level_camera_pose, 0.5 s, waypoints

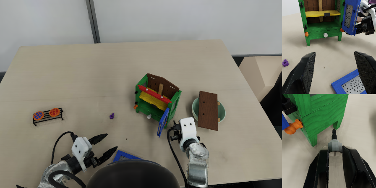R 155 636 344, -20 50 84, 97 -1 23, 17. L -85 553 249, 76 9 64, 65 -3 -76, 52. Camera 671, 2 78 63, 100 -2 0
R539659336480550584597499523017 L479638312576509564565497424052

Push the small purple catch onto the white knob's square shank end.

R537650324463549579588492546000 L474648326556530577582495443037
